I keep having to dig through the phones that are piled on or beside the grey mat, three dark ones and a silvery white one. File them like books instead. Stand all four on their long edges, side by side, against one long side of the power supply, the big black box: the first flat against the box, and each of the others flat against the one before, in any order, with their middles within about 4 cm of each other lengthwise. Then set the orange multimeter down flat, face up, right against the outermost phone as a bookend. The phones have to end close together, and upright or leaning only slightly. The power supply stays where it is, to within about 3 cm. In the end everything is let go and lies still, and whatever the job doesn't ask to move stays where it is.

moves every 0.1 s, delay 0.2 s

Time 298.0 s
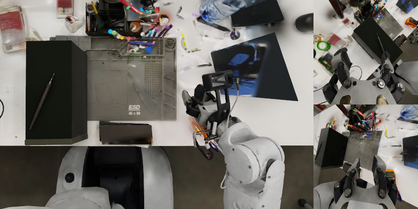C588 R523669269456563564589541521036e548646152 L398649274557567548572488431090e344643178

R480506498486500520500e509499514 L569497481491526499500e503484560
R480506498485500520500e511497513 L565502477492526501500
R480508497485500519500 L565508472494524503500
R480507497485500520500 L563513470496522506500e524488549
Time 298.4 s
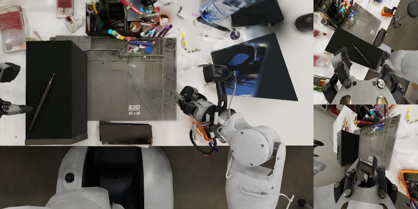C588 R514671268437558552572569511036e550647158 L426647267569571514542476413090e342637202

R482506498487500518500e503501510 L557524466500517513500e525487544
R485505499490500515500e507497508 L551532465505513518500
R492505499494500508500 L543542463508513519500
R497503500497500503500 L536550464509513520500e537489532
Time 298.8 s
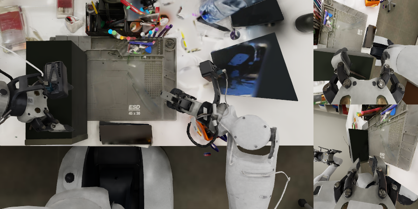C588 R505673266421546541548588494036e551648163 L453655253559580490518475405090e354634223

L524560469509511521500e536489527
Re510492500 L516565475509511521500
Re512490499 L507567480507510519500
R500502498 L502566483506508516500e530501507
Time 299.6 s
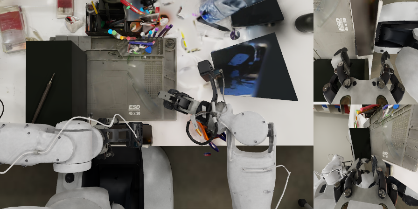C588 R504674266419544539544589490036e554646164 L466697235517599500500500400090e379632236

Re506495500 Le500496503
hold
hold
hold
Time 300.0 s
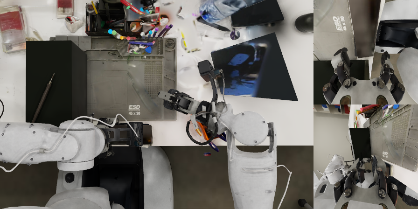C588 R504674266419544539544589490036e556644164 L466700235516599500499500400090e379631236

hold
L500504500
L500508499
L499514499e502492507
L499518499e503490508
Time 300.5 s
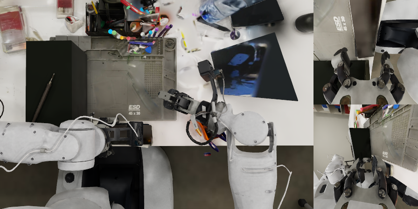C588 R504674266419544539544589490036e556644164 L466701236516599500500500400090e379631237

L498515503
L499512501
L500508499
L499506499e502492506
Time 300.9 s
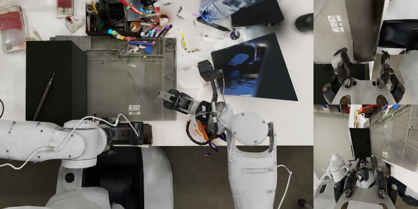C588 R504674266419544539544589490036e556644164 L466706236516599500499500400090e380629238

L500503499500501500460e502491507
L499500503502501500460
L499500501501500500469
L499500500500500500482
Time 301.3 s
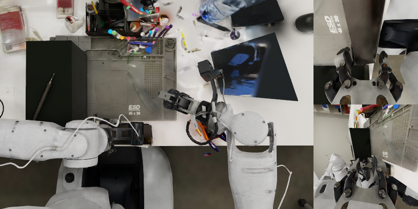C588 R504674266419544539543590490036e556644164 L466708235516599500499500400071e381628240

L499500500500500500482
L499500500500500500482
hold
L500500500
L500494500
L500489500500499500490e500488508
L502480504497490498490e495487508
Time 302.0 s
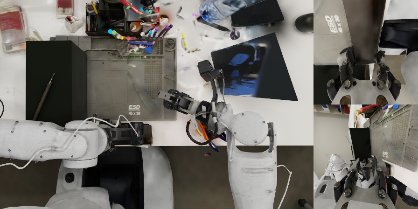C588 R504674266419544539543590490036e556644164 L466708235516599500499500400065e381627240

L503473508496483496490
L507470515493473493490
L510470518491467491490
L513475523490464491490
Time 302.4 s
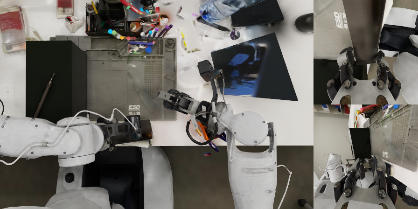C588 R504674266419544539543590490036e556644164 L466700237519598498517495402065e379624241

L515478525489464490490e493508493
L517483528489464490490e497511491
L516486531490464491490
L518489529489465491490
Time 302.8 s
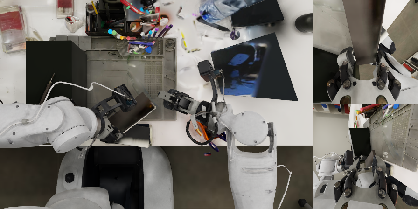C588 R504674266419544539543590490036e556644164 L472691246533594497561477424065e375627238

L519491528489466491490
L515494521492474493490
L511496513494482495490
L506498505497492497490e508511490
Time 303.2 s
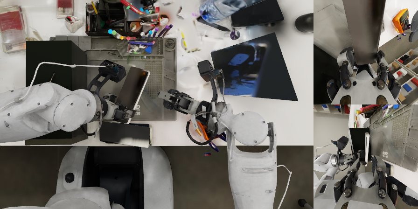C588 R504674266419544539543590490036e556644164 L478687257543590503585461464065e376634234

L503499501e504507494
L502500498
hold
hold
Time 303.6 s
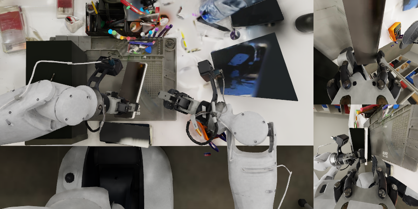C588 R504674266419544539543590490036e556644164 L480686260546589505587457475065e378638230

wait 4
R494503502
R488505503
R475511506
R464515509
R462515509499499501500
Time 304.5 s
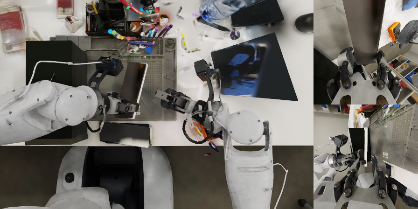C588 R501676267419544539544589490036e555645165 L480686259546589505587456476065e378638230

R467513508
R479508506
R487504503 Le503505496
R496502503500500500464 Le504506495
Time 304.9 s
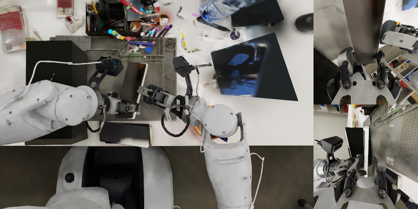C588 R489681270419544538544589490036e551650169 L480686259546589505587456476065e378638230

R498501502500500500464
R500500501500500500477
R499499501500500501488
R499499501500500501488 L497497501500500501526
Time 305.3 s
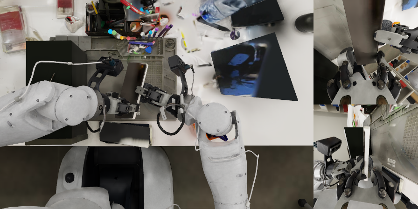C588 R486683271419544538544589490012e549651170 L480686259546589504586456476065e379639229

R499499501500500500488 L496494501500500501526
R496502501 L492487498501502500521
R493505501500498500490 L489483495502504500505
R483513502500495499490 L487485487507515502500
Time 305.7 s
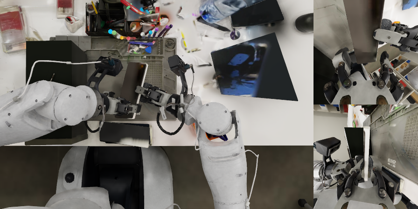C588 R486683271419544538543589490012e549651171 L479684259546589504587457475087e378638230

R476519504500494498490 L487489480511524504500
R470522504500493499490 L485495476514531505500e485484510
R469523505500492499490 L485498476516534505500e486483510
R468524505500492498490 L485502475516534506500
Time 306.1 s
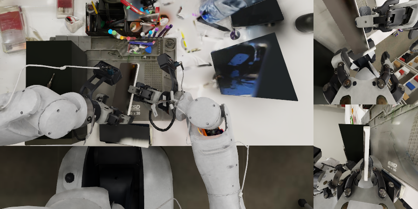C588 R479689272417545533546589493012e546653176 L475679253544590503578463450089e372633233

R468523505500492498490 L486504475516534506500
R468523505500492498490 L486506476516534506500
R469523505500492498490 L486507477516534506500e494477513
R475518504500494499490 L489506481512527505500e496479512
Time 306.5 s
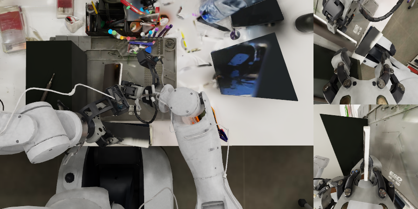C588 R466698274415548523549587498012e540656185 L470680243540592503545483412089e368627237

R482513503500495499490 L491505488510520504500
R491507502 L495503495506510502500
R496502502 L497501498502503501500
Le500493504
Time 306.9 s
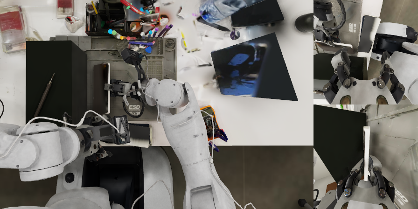C588 R458705275415550516550586502012e535657192 L466682237536593504513499401089e366620241

Le500493504
L499500502
hold
hold
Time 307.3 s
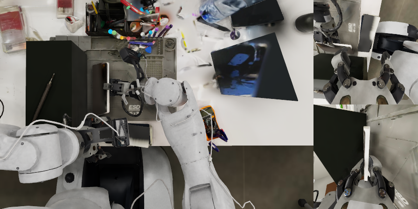C588 R457705276415550516551586502012e534657193 L466682236536593504512500401089e366618242

hold
hold
R498502500
R496503500
R492506499
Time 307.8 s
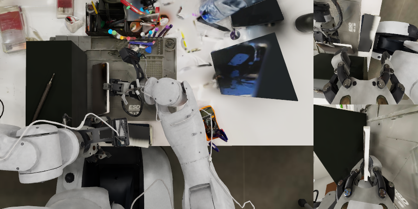C588 R457706276415550516551586502012e534658193 L466682236535593505512500401089e366618242

R490509500
R491508500 Le501490505
R494505500 Le501489506
R496500501500501500514 L499500502
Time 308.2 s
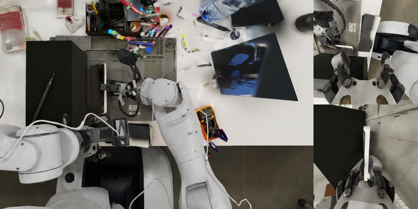C588 R454708275415550516551586502012e532658194 L466682236536593504512500401089e366618242

R497498500499501500510
R495493500499500500508
R491489499
R486486499
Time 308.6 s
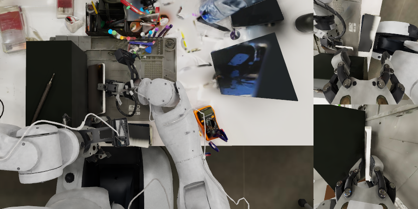C588 R453709275415550516551586502021e531658194 L466682237535593505512501401089e367616243

R483485499 Le501492504
R482488500 Le501491504
R483492500
R488496500
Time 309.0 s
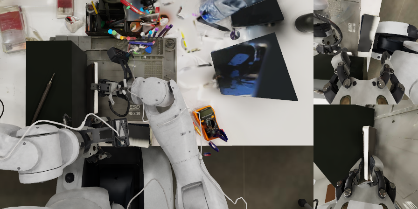C588 R447704275415550515551586501022e530659194 L466682236536593505512500401089e367615244

R491497500
R496498500
R499498500
R511494501 L500502500500501501500
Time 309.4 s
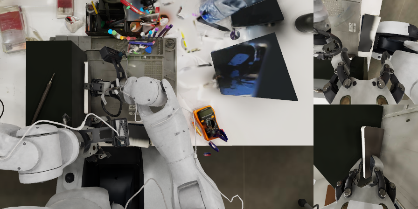C588 R443702275415550515550586501022e528659195 L466682237535593505512501401089e367614244

R520490501 L500505501500502501500
R536484499501504500513 L499511501500504503500
R546480496500506501513 L498516502500506505500
R555478493500507501509 L498518502500507506500
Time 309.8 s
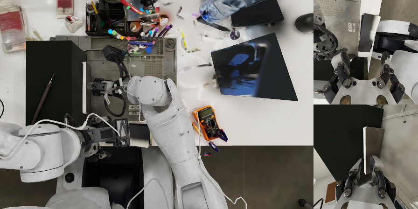C588 R446699275414549515550586502022e530659195 L466683236535594504510501401089e368613244

R558477492500508501500 L498519503500506506500
R559477491500508501500 L498520502500507505500
R559478490500508501500e522489466 L498520502500507505500
R559478491500508501500e520487467 L498520501500507506500
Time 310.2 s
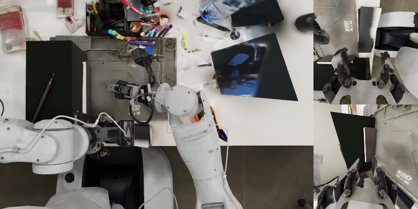C588 R465690273415547523548588498034e541656184 L465689237528596501501501400089e372614245

R559477491500509501500 L499519501500507506500
R557478491500508501500 L499519501500506505500
R554480491500507501500 L498518501500506505500
R539487494500505500500 L499513499500504504500e512498502
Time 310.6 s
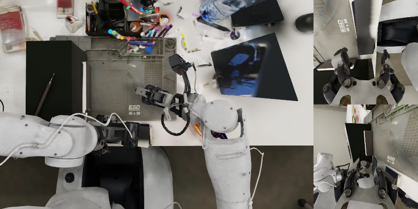C588 R490679269417544534544589492034e550650171 L465698238520598499490501401089e378615246

R524492496500504499500 L500508500500502503500
R510496497 L499504501
R504498499e507494498 L499501501
Re506495500
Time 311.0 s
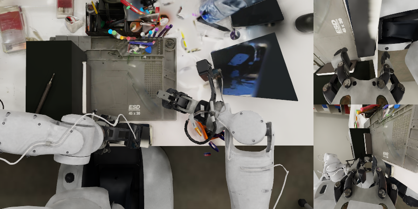C588 R503674267419544539543590490034e554646165 L465702237516599498485500401089e382615247

hold
hold
hold
L500504500
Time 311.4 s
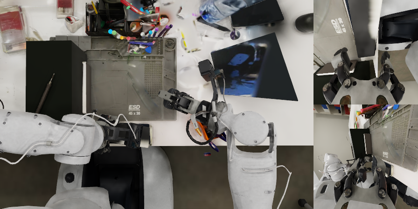C588 R504674266419544539543590489034e555645164 L465702237515599498485500401089e382615247

L500508500
L500515499
L500519498
L499518498
L500514499
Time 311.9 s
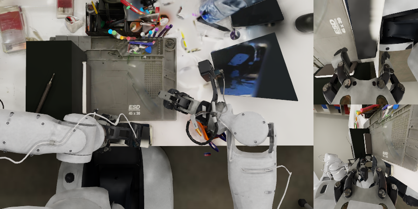C588 R504674266419544539544589489034e555645164 L465706238515599498485500401089e383616246

L500509499
L500506499
L500503499500500499460
L500502499500500499460
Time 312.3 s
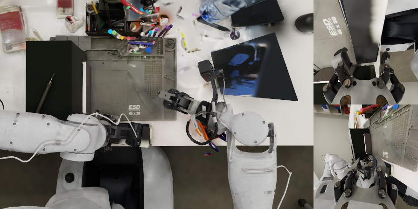C588 R504674266419544539544589489034e555645164 L465710238515599498485500401089e384618245

L500501499500500500472
L500501499500500500483
L500501499500500500483
L499501499500500500483
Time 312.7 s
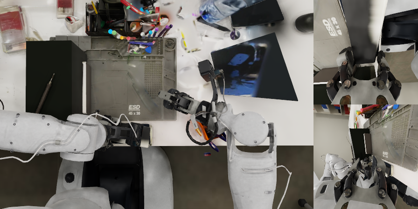C588 R504674266419544539543589489034e555645164 L465711238516599498484500401067e383619245

hold
L500500499
L500495499500499500490
L500490500
L501480503497491498490
L504471507495482496490
L507468513493472494490
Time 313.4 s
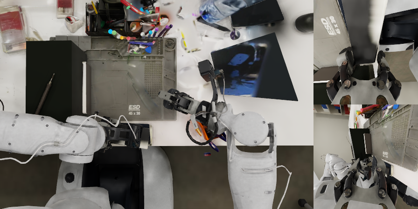C588 R504674266419544539543589489034e555645164 L464709236516599497487499401067e382618245

L510468516491466492490
L513472520490464492490e483514489
L515474522490464492490e488517488
L518478523490464491490
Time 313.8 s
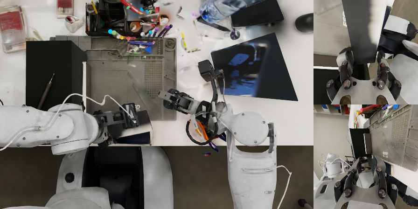C588 R504674266419544539543589489034e555645164 L466698241525597495528488405067e376619244

L518481526490464492490
L519484527490464492490
L521485527490463492490
L519488523491468492490
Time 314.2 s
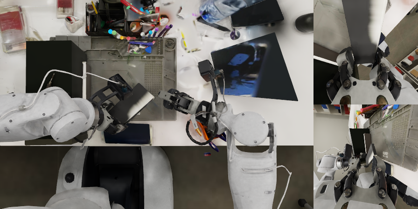C588 R504674266419544539543589489034e555645164 L473690250537593497569471434067e373626239

L517490520492473493490e513525482
L511493513495484496490e510518486
L507495505497493497490
L503497502499497498490
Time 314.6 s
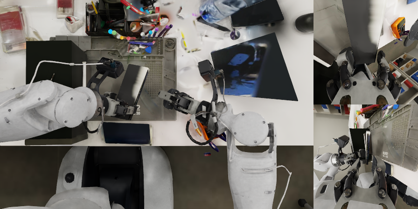C588 R504674266419544539543589489034e555645164 L478687258544590504586459469067e376634234

L501498502
L501498502
L501497502
L501497502
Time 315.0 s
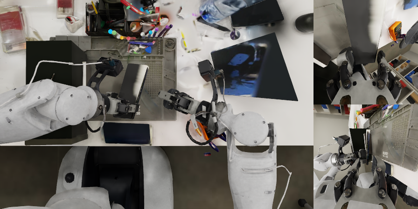C588 R504674266419544539543589489034e555645164 L480687259546589504587457476067e378636232

L501498502
L501498501
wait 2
R494504501
R488507502
R475513505
